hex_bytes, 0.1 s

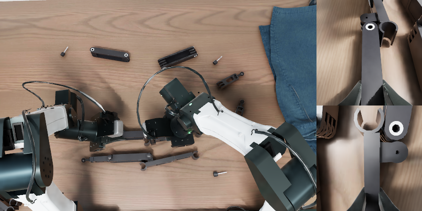R 12 877 219, -34 94 -5, -19 -1 98, 11. L -127 882 223, 81 59 3, 4 0 -100, 19. Camera 907, -2 94 34, 100 2 0

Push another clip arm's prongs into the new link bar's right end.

7FD800805800800800FFF800800800800800800E0B
